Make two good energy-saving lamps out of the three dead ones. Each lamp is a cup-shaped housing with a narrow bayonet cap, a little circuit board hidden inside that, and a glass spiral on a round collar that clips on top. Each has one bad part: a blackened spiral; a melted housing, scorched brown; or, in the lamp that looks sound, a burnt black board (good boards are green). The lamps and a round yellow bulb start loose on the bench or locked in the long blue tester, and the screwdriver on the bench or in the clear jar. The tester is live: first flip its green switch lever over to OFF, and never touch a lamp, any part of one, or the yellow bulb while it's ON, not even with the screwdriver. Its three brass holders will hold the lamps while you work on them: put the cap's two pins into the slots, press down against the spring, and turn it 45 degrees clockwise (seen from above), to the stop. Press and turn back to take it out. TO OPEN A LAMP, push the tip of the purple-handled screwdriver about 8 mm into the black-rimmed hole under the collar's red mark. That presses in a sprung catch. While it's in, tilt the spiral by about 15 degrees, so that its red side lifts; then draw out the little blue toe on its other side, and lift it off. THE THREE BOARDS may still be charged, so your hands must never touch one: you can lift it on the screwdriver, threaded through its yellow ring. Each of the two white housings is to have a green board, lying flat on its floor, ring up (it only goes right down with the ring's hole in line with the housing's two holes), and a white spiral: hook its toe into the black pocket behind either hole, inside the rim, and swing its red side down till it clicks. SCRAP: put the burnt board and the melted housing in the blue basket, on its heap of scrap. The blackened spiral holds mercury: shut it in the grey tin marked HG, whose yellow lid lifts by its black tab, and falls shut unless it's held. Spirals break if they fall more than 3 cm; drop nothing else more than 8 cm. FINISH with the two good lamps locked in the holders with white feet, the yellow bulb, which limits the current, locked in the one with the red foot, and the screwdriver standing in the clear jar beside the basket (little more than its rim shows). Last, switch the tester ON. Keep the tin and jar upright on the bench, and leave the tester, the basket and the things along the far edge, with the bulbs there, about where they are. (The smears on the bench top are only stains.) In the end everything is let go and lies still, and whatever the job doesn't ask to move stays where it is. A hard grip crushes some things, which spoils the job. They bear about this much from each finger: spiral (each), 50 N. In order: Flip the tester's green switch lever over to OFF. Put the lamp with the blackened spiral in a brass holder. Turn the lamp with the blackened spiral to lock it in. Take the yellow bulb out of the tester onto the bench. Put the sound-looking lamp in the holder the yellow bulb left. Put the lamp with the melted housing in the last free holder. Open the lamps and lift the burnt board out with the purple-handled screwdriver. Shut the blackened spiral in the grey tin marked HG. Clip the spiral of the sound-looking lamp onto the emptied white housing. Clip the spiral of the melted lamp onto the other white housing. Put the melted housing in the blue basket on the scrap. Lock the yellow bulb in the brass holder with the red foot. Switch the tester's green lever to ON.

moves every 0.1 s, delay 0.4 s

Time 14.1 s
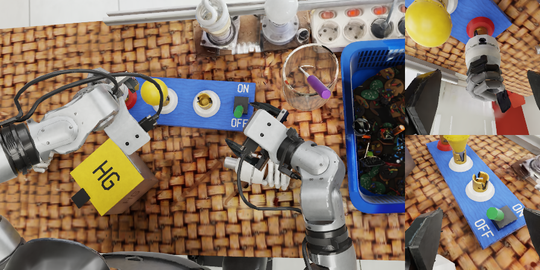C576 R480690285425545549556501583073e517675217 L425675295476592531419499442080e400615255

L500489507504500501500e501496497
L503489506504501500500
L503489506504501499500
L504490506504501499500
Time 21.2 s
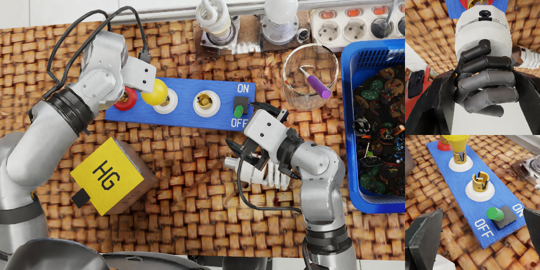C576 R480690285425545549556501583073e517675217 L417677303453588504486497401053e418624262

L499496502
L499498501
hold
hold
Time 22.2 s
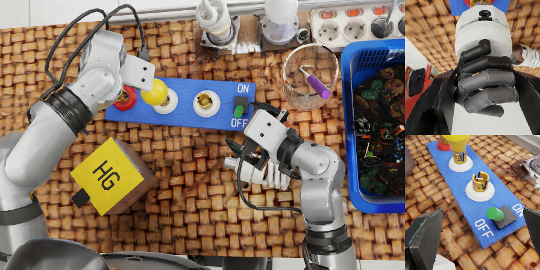C576 R480690285425545549556501583073e517675217 L417675304452588506486499401053e418622261

L511500485499526502490
L513501486499526502490
L513501486499526502490
L513501486499526502490
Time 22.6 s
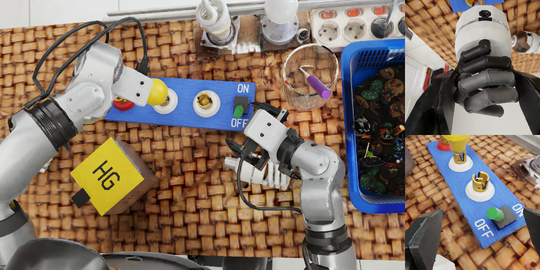C576 R480690285425545549556501583073e517675217 L418669301453587517466500406053e414615258

L513500486499526501490
L514501486499526501490
L514501486500526500490
L515502485500526499490
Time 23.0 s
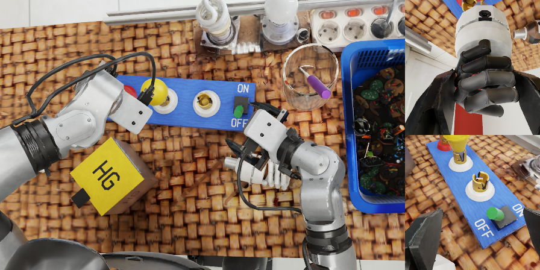C576 R480690285425545549556501583073e517675217 L421668297458585530440499420053e410610253

L515503485501526498490
L517504486501526496490
L518504486502526494490
L518504486502525493490
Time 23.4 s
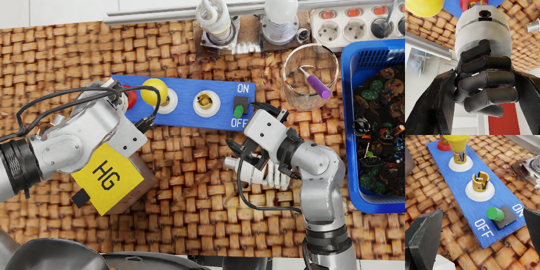C576 R480690285425545549556501583073e517675217 L424666293468585542420500440053e405607249

L518504486502525492490
L518505487502524491490
L518506487502524490490
L520506488502524490490
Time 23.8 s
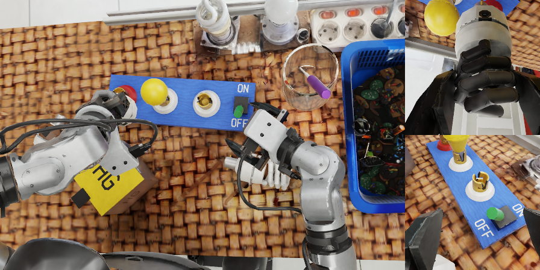C576 R480690285425545549556501583073e517675217 L429666290486584552407507465053e398606245

L520506488502524489490
L521507489502524489490
L521507490502523489490
L516505492501516493490
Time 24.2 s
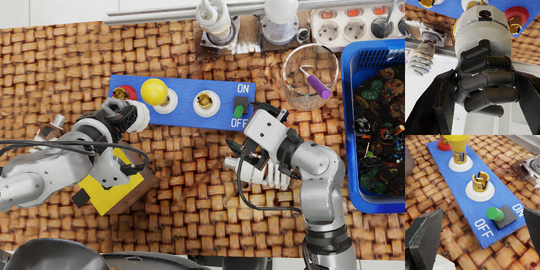C576 R480690285425545549556501583073e517675217 L434667287511582556402519491053e390608242

L516504493502515494490
L518503495502517493490e494512506
L516503496502515493490e494512507
L518500497503515493490
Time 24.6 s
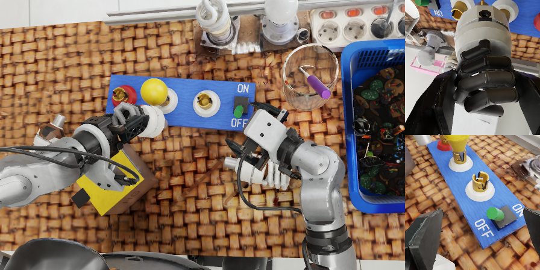C576 R480690285425545549556501583073e517675217 L439668285535577553406531515053e385612241

L522498498504517492490
L520500498502516492490
L520500498502516493490
L521499499503517493490
